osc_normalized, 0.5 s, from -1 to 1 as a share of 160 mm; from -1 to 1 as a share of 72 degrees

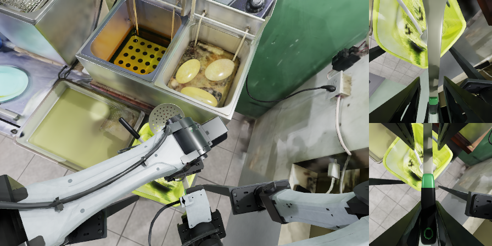R 5 -64 268, 40 5 -92, 17 -99 2, 26. L 116 -42 264, -18 -1 -98, 15 -99 -2, 43. Camera 88 -12 801, 30 -11 -95, -14 -99 7

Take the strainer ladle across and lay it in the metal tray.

[0.000, 0.000, 0.000, 0.000, 0.000, 0.000, 1.00, 0.000, 0.004, 0.000, 0.004, 0.000, 0.000, 1.00]
